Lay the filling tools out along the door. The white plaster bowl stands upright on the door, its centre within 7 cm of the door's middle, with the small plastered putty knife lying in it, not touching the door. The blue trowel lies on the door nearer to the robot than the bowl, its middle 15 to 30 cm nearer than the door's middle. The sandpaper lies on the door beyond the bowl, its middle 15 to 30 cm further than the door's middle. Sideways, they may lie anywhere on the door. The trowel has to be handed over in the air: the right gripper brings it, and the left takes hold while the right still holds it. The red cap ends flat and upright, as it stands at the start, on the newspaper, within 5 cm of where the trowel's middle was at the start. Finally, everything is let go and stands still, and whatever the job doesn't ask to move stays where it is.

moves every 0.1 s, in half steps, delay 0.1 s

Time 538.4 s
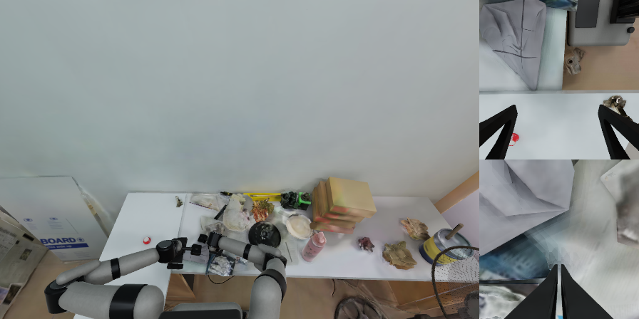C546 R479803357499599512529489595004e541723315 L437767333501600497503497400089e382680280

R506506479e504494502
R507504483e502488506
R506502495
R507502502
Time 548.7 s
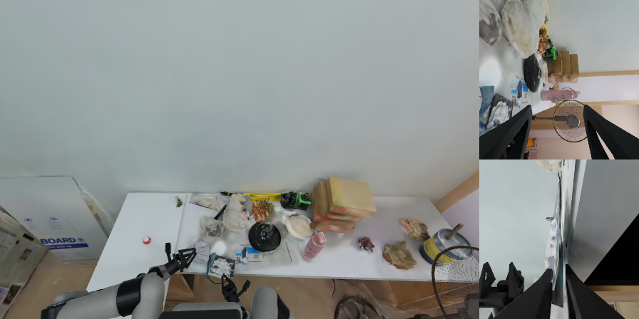C546 R487803326454500589500600500013e564745244 L454765342578504562507400497056e377694268

R501500502500502500488
R501500502500500500488
R506494500
R510492499
R517474501
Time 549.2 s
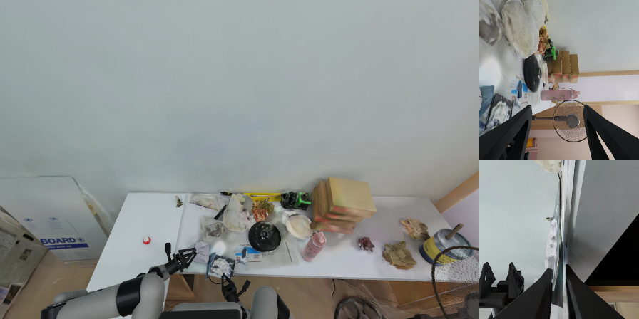C546 R487802326454500589500600500013e566744245 L454765342578504562507400497056e377694268

R524456503
R520440511502498499490
R514434519
R508440522
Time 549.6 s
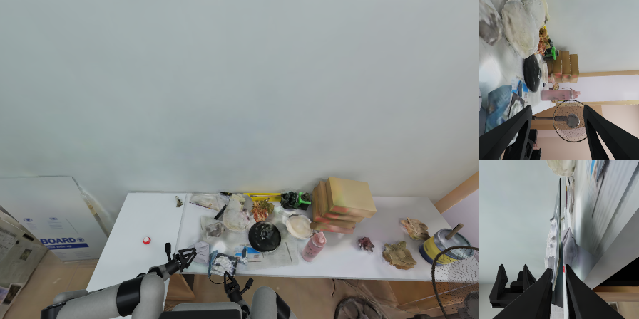C546 R490792328453500588500600500013e571740246 L454765342578504562507400497056e377694268

R497446534502496499490
R484450543
R481446548503496500490
R477444546503494503490
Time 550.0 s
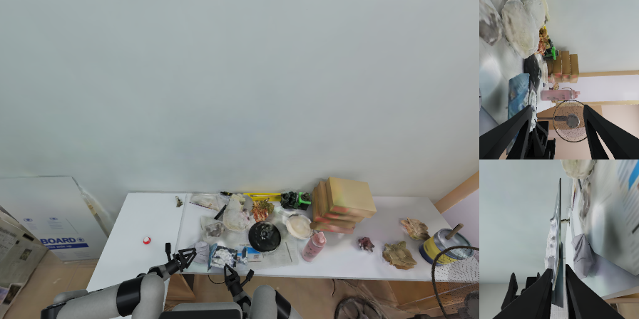C546 R489783335451502587502600499013e575737251 L454765342578504562507400497056e377694268

R475442548503494503490e504496541
R477440549e503496543
R480440554504498502490 L508500509
R482440555504498502490 L516500518499498498500
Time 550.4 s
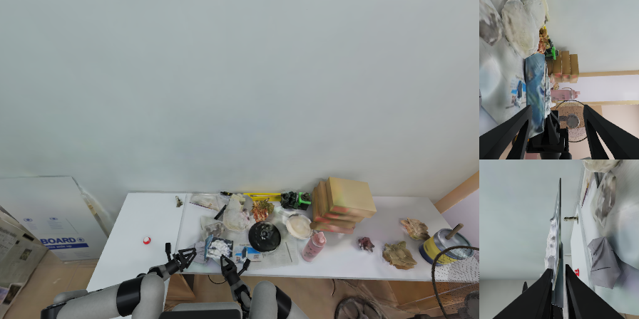C546 R485774342448501585501600499013e575736257 L454765342578503562507400497056e378694268

R478442548 L520500523497496497500
R484460527 L509502516
R491478511e504490523 L514502522500496500500
R496494501e507486520 L519504528497496500500
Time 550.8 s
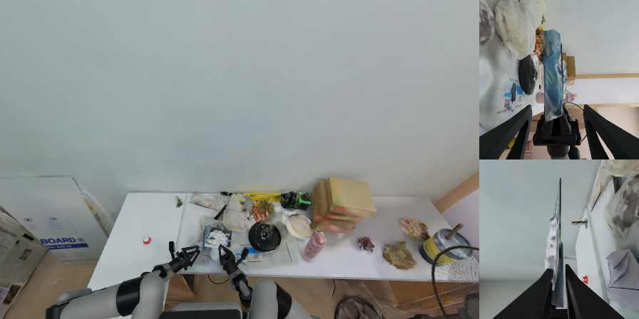C546 R481767349447501585500600499013e574737262 L459764345577501564504400498056e378698270

R504492507 L522502529497496497500
R508494509 L515504524
R504496505 L509508519
R503498503 L506506516498496501500e502522499
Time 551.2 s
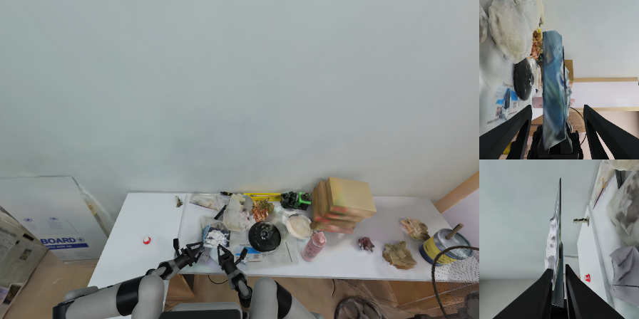C546 R481766349447500585499600500013e574736264 L463763349576500565501400499056e379702272

Re506488513 L505506515e502522496
Re507486515 L507506508
L508506506
L505504509497498500500
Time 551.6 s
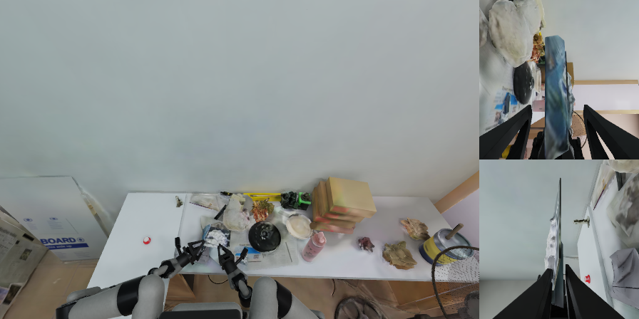C546 R481766350447500585500600500013e575735266 L464764351575500566501400499056e380705272

L504504510
L501504510
Re505490512 L499504508
Re505490512 L497504505
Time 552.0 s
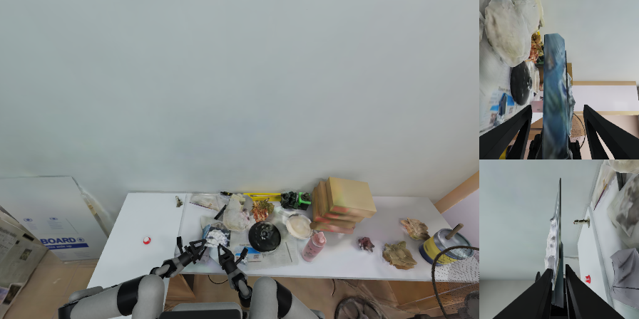C546 R481766350447499585499600500013e575735266 L466763352575499567499400499056e380706272

L495506504
L494506505
L495506504
L497504503
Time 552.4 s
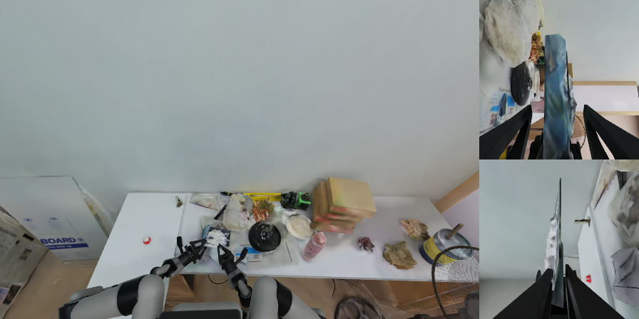C546 R481765350447499585499600500013e575734267 L466764352574499567500400500056e380707272

hold
hold
hold
hold
